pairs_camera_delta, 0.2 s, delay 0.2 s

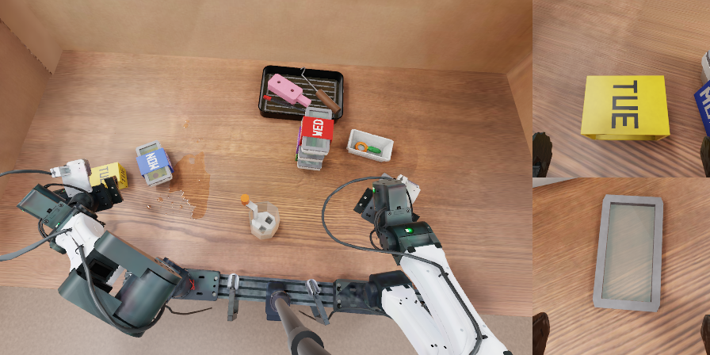R 307 77 796, 30 -16 94, 85 50 -18, 91. L -441 18 789, -22 -44 87, 96 -25 11, 94. Camera 858, 1 -37 -93

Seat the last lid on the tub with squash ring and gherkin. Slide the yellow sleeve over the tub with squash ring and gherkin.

R: position x=+1 y=+5 z=+4 rotation rx=-0.7 ry=+0.2 rz=+0.5 grip=+1 | L: position x=+0 y=+0 z=+0 rotation rx=-0.1 ry=+0.1 rz=+0.0 grip=+1
